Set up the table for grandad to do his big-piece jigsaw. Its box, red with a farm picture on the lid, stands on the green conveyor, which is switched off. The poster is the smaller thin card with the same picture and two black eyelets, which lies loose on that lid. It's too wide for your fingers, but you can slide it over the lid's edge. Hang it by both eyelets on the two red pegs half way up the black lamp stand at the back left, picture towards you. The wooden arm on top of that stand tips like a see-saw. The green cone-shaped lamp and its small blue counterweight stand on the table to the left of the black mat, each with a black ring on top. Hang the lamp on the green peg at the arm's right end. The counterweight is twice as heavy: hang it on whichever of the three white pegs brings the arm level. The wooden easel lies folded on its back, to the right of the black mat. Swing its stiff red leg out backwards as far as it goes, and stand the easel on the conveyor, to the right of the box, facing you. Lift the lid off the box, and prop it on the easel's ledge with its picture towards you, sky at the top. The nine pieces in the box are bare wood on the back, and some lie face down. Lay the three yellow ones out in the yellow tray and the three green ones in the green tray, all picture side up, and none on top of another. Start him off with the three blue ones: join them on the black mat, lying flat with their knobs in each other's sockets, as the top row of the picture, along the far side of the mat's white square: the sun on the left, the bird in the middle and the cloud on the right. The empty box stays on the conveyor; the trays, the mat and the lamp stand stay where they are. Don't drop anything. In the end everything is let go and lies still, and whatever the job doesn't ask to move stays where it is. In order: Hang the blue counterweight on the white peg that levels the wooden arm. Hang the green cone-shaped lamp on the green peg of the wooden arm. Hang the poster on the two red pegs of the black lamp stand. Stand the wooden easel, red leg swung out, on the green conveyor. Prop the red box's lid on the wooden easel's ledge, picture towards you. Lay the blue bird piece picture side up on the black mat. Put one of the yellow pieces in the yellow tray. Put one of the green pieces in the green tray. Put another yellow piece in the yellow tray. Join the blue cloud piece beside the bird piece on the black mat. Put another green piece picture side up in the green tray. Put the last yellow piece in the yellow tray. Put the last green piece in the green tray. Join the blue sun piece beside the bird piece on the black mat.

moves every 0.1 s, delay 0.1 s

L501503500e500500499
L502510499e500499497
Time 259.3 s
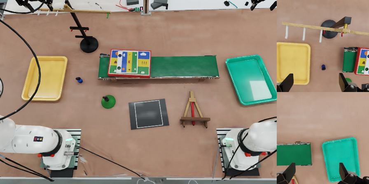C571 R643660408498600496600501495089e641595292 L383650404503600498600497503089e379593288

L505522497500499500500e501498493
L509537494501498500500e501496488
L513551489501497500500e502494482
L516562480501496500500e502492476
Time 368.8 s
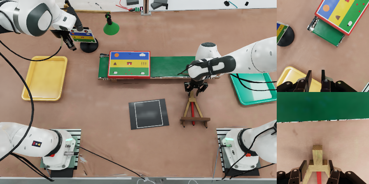C571 R580754331498591458600500493049e618600296 L411679374501600500550500413023e379588260

R499508502
R500508501
R500506501
R500504501
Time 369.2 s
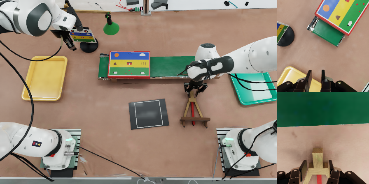C571 R580756331498591458600500493049e617601297 L411679374501600500550500413023e379588260

R500502502
R500501502
hold
hold
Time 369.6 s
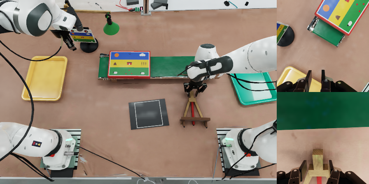C571 R580757332497591458600500494049e617601298 L411679374501600500550500413023e379588260

hold
hold
R501500500500500500460
R501500499500500500460
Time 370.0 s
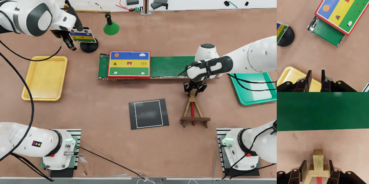C571 R580757332497591458600501494047e617601298 L411679374501600500550500413023e379588260

R501500499500500500460
R501500499500500500469
R501500499500500500480
R501500499500500500480
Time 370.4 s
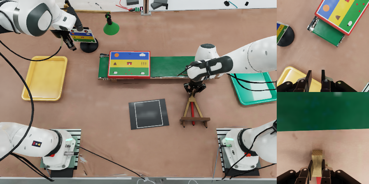C571 R580757332497591458600501494020e617601298 L411679374501600500550500413023e379588260

R501500499500500500480
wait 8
R501485499 L511501498500495500478
R501470499 L521503495500490500478
R501455499 L531505493500485499478
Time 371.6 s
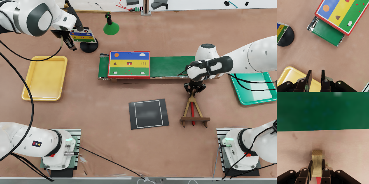C571 R580757332497591458600501494020e618600296 L412679374501600500552500415008e379588260

R501454498 L528505494500487499493
R499447498501506499490 L534507492500483498500
R498446497501512498490 L540509491500480497500
R499453496501513497490 L538509491500481497500
